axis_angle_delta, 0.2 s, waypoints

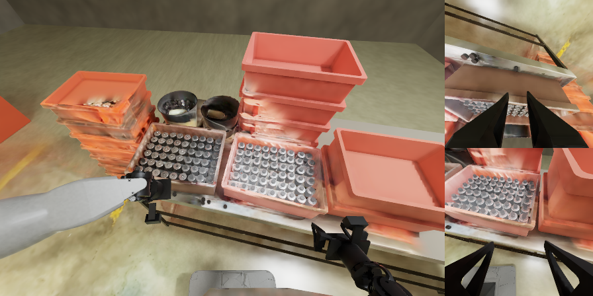R 282 -276 166, 80 -3 -60, -3 -100 1, 89. L 414 281 133, 32 2 -95, -7 100 0, 33. Base. Camera 159 60 743, 60 0 -80, 0 -100 0

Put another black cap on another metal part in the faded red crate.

right position: 0.0 0.0 0.0; rotation: -0.61 -0.77 -0.18 0.2
left position: 1.1 0.1 -5.6; rotation: -0.02 0.04 -1.00 9.3; gripper: 3.3
base: 0.0 0.0 0.1
